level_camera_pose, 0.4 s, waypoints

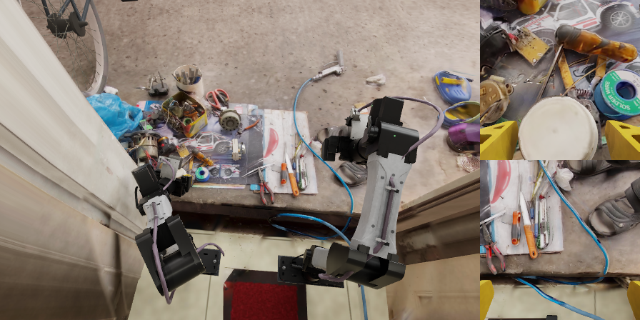R 308 625 381, 3 90 43, 100 1 -9, 94. L -208 854 425, 22 62 75, 96 -2 -27, 62. Camera 924, 1 87 50, 100 -2 0
R577656345503590543600501491094 L448713356522562575596498473062

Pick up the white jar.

L448713356522563575596498474006
